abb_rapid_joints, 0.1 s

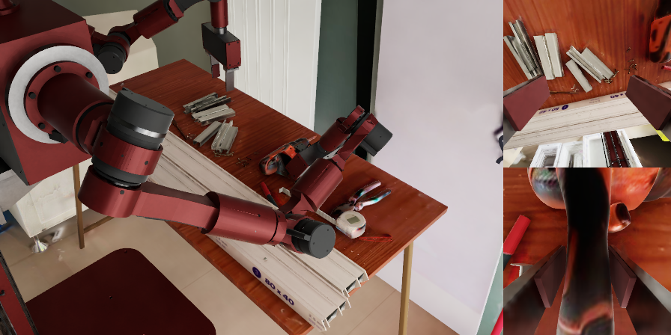R joints 145 -71 -108 -58 58 104 -76, 549 -269 32, 0 50 -87, 100 -1 0, 40. L joints -144 -126 117 -59 -4 119 -30, 551 46 195, 1 -2 -100, -26 -97 1, 86. Camera -267 -934 873, 54 57 -62, 73 -69 0
T_ROB_R: MoveAbsJ [145.0,-70.8,-107.5,-57.8,57.7,103.9,-76.0], vmax, fine, tool0;
T_ROB_R: g_MoveTo 39.9;
T_ROB_L: MoveAbsJ [-143.6,-125.6,117.0,-58.9,-4.3,119.0,-30.5], vmax, fine, tool0;
T_ROB_L: g_MoveTo 85.5;

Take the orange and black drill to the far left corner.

T_ROB_R: MoveAbsJ [146.2,-70.7,-106.7,-59.7,58.0,106.8,-73.8], vmax, fine, tool0;
T_ROB_R: g_MoveTo 0.0;
T_ROB_L: g_MoveTo 83.3;
